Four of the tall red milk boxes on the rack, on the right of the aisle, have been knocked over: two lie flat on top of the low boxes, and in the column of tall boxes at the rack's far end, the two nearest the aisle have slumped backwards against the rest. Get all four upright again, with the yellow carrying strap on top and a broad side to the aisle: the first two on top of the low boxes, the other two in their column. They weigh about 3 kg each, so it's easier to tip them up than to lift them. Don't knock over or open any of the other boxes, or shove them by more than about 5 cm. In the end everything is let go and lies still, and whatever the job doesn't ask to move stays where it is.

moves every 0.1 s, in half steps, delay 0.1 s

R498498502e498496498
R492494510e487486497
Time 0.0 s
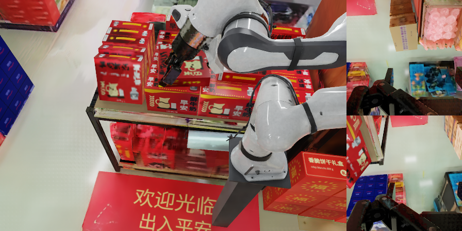C555 R492646382453588505484497401088e636601343 L471649219455589505487499401088e620602211

R482490520502500498500e472472494
R468486533504500497500e453454489
R458482542505500497500e436444489
R450482552505498497500e424440489
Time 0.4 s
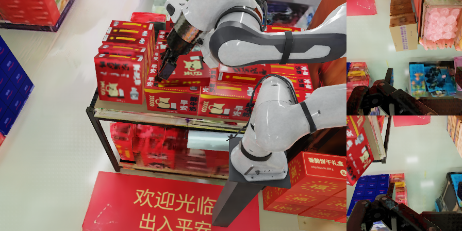C555 R488644386454588507484499401088e630596343 L471649219455589505487499401088e620602211

R441484561505498495500e411436494
R431488572505498495500e394434502
R423494580505498495500e384438510
R417504589505496495500e375444520
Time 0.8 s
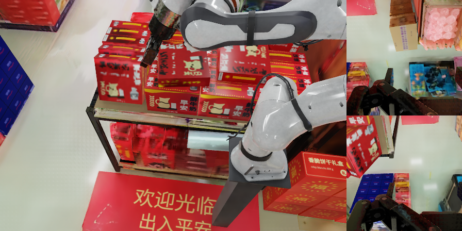C555 R475641400457590510485504401088e612584343 L471649219455589505487499401088e620602211

R413516600503496495500e366452534
R411530611502496498500e361464548
R413542619502494498500e362478562
R416556624e365492576
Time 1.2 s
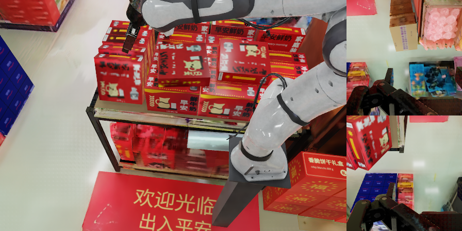C555 R456648424459591511489507401088e582576353 L471649219455589505487499401088e620602211

R421570629500496498500e369506589
R430584633498496500500e380522599
R441594635e391536605
R452602633496496503500e406548608
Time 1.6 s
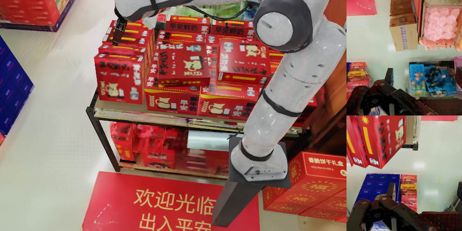C555 R444663448460591510491506401088e560578369 L471649219455589505487499401088e620602211

R466610628495498505500e423560610
R477614623495500507500e437568607
R485614614497500507500e449572599
R493608602497500507500e462574590
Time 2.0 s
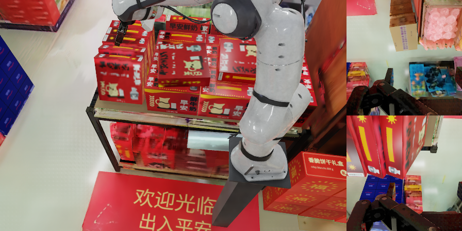C555 R439687474457590507491504400088e545589390 L471649219455589505487499401088e620602211

R503600593497502507500e474572581
R509592580497504507500e484568569
R512580565497504505500e490560557
R511564551e493550544
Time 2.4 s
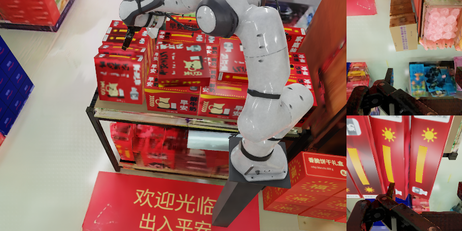C555 R441708492455589506489501401088e540603406 L471649219455589505487499401088e620602211

R508544537499502504500e498536531
R502524520e499520516
R499508506e501508506
hold
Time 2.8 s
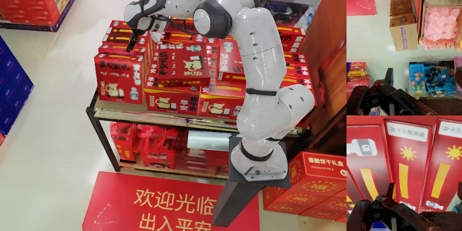C555 R443717499453588506487500401088e539610412 L471649219455589505487499401088e620602211

hold
hold
hold
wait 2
R499520496500500500477
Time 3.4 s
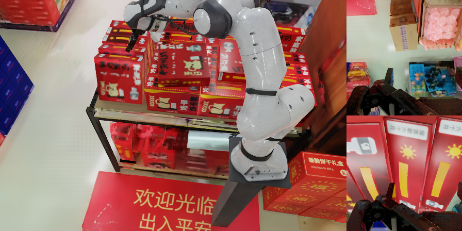C555 R442716499453588506488500401088e539611412 L471649219455589505487499401088e620602211

R499538494500500500477
R497548495500500500479
R495542497500500502490
R496528499
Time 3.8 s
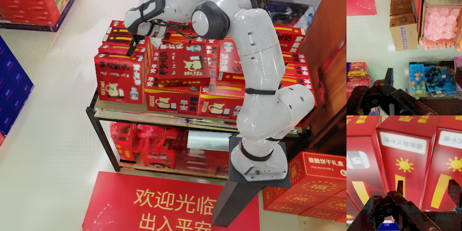C555 R442724498453588506487500401066e538613413 L471649219455589505487499401088e620602211

R498524500
R500522500
R500526500
R498524492
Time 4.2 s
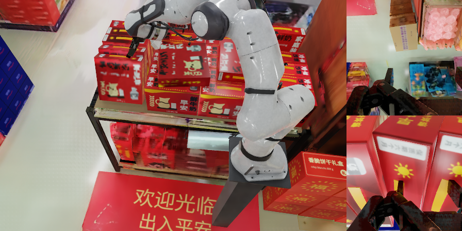C555 R442726498452588506487500401066e538615414 L471649219455589505487499401088e620602211

R499522484
R497516468
R494512452
R493512438500498498500
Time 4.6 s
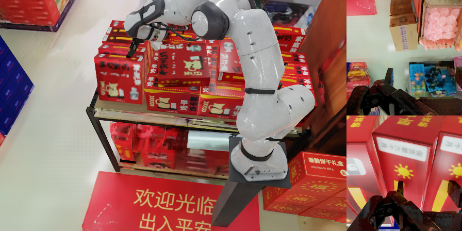C555 R442726497452587508487501401066e538614414 L471649219455589505487499401088e620602211

R493512436502498498500
R494516440
R494518444502500498500
R495522448
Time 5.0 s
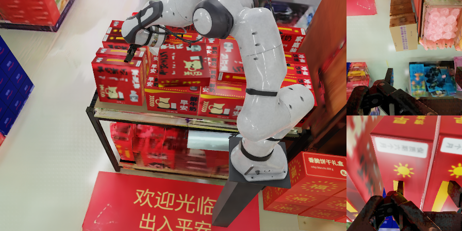C555 R440724487452587509488503401066e538608409 L471649219455589505487499401088e620602211

R496522450
R498524460
R500524471
R503524483
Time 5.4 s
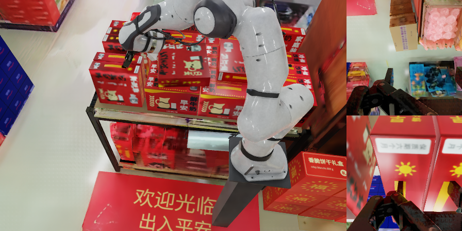C555 R438724476452587508488503401066e537605406 L471649219455589505487499401088e620602211

R505524485
R507510492
R507498494
R507478496
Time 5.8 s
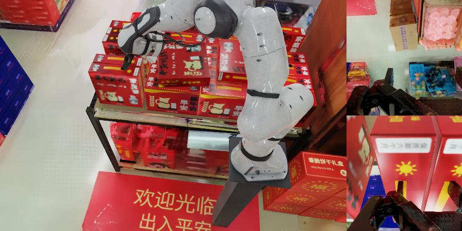C555 R438724474452587509487503401066e538603404 L471649219455589505487499401088e620602211

R508460498
R508426498496500499500
R509406496492500500500
R510438498
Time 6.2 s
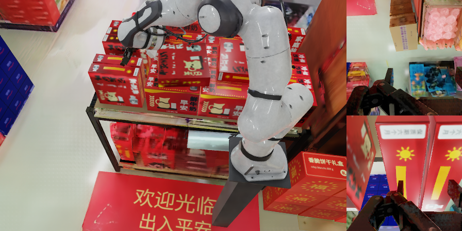C555 R439714474452587508487502401066e540599401 L471649219455589505487499401088e620602211

R506482499
R502518500
R498508502
R498494502
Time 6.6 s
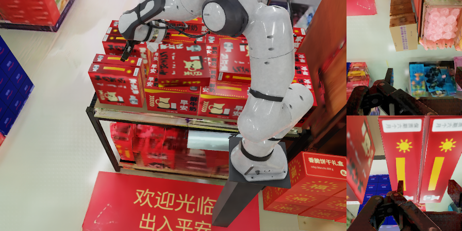C555 R440709474452588506487500401066e542596399 L471649219455589505487499401088e620602211

hold
R502504502
hold
hold
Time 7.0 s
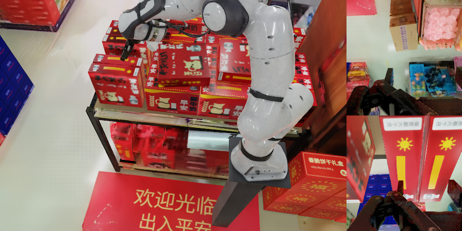C555 R440708474452588506487500401066e542596398 L471649219455589505487499401088e620602211

hold
R511504512500504498500e500502502
R544508546495516495500e506504511
R595516592488530492500e517506521
R650520628483544487500e527510531
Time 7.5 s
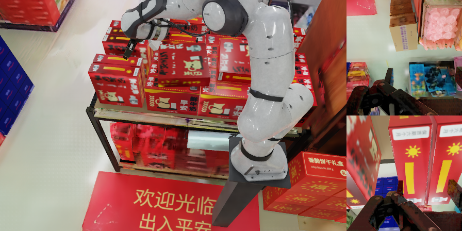C555 R447710480455589508479498402066e543596400 L471649219455589505487499401088e620602211

R694522645478556484500e534512536
R731520646476566483500e538512537
R764514637476572483500e545512538
R793508618475576481500e551512536
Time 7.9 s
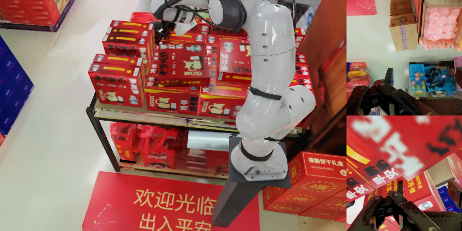C555 R490714510469595510437488423066e551598407 L471649219455589505487499401088e620602211

R803500590475578479500e554510532
R799490560477578480500e551510528
R782484530482574481500e547508521
R752480504484566483500e544506515
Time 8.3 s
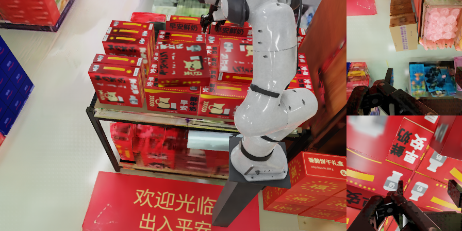C555 R562713528490599506402492480066e563600414 L471649219455589505487499401088e620602211

R706478487487556484500e535506511
R650480485489542488500e526506509
R583486489492524493500e513504505
R526496497498508498500e505504503
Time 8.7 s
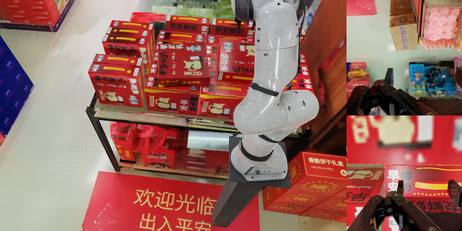C555 R595710525500600501401500510066e569601415 L471649219455589505487499401088e620602211

hold
R496500499
hold
hold
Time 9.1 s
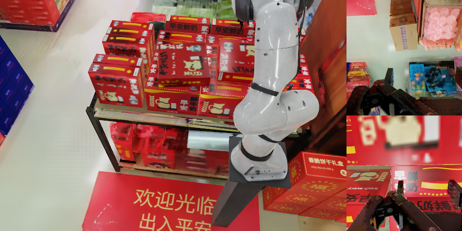C555 R596709525500600500401500512066e570601416 L471649219455589505487499401088e620602211

hold
hold
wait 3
R497520507500500500522
R494540511500500500522
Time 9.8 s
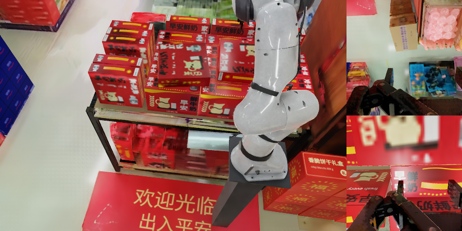C555 R596710525500600500401500512067e570602416 L471649219455589505487499401088e620602211

R493558516500500498520
R494558518500500500511
R495554513
R498554511
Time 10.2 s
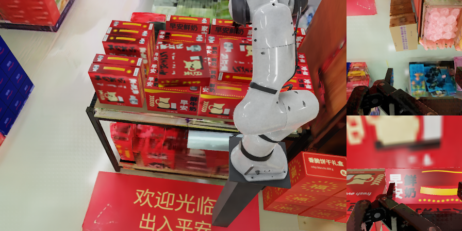C555 R594720527500600500401500512088e569607420 L471649219455589505487499401088e620602211

R499558506
R497558505
R498540488
R499526476
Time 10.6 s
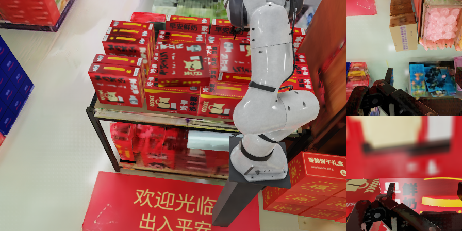C555 R594732527500600500401500512088e568611423 L471649219455589505487499401088e620602211

R495506458
R491500449
R489502431
R490502422
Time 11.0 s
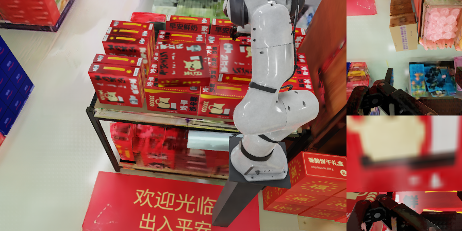C555 R593733521500600502401500512088e568608421 L471649219455589505487499401088e620602211

R491504426
R491502430
R491502428
R491502428
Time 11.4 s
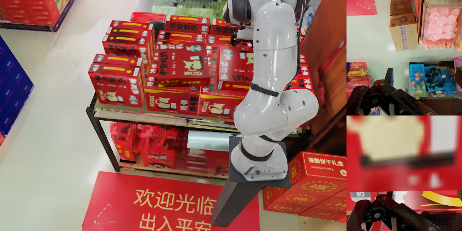C555 R592733509500600501401500512088e567600414 L471649219455589505487499401088e620602211

R491502428
R493502430
R493504428
R493504428
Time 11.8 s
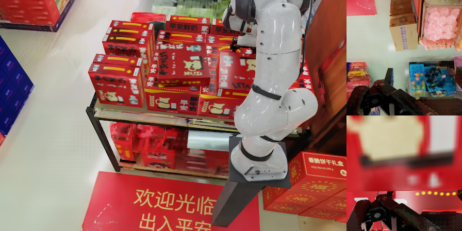C555 R590733497500600501401500512088e567594408 L471649219455589505487499401088e620602211

R493504438
R493502448
R495504458
R495504458
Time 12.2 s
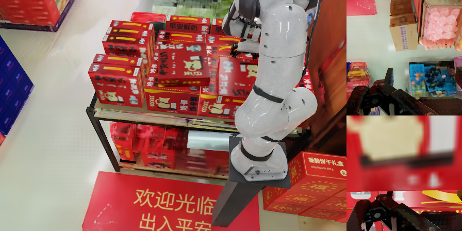C555 R589733488500600502401500512088e567590402 L471649219455589505487499401088e620602211

R499490474
R500474490
R500434500
R500406500
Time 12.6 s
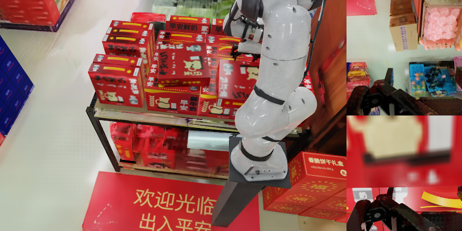C555 R589728485500600501401500512088e570586396 L471649219455589505487499401088e620602211

R499386486
R500388469
R499436476
R500480492
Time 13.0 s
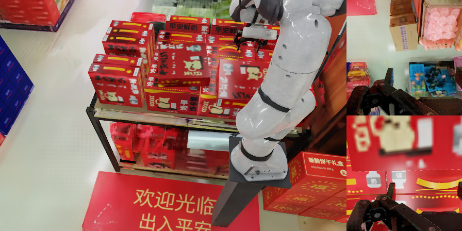C555 R588708482499600501401499512088e575579384 L471649219455589505487499401088e620602211

R505514503
R501508506
R501494504
R502494502
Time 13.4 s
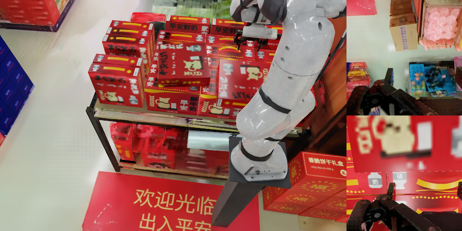C555 R588707481500600500401500512088e576578382 L471649219455589505487499401088e620602211

hold
hold
hold
R492498489500498492500
R483496477503494485500
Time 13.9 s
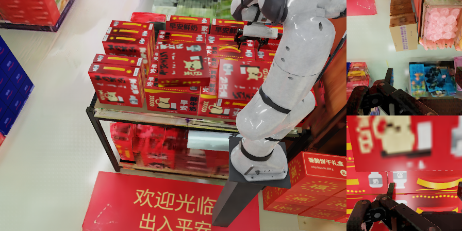C555 R588707481501600500401501512088e576578380 L471649219455589505487499401088e620602211

R466490456507492474500
R461486443510490469500
R475490460506494478500
R476492462506494480500
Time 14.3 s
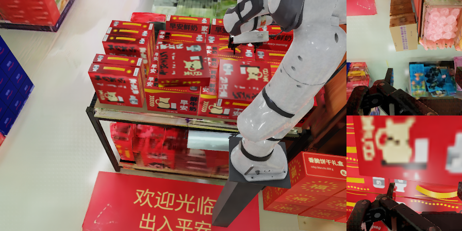C555 R582705473517598504402517506088e579576372 L471649219455589505487499401088e620602211

R477490460506492472500
R467490458507494476500
R468490456506494478500
R477492458507490474500
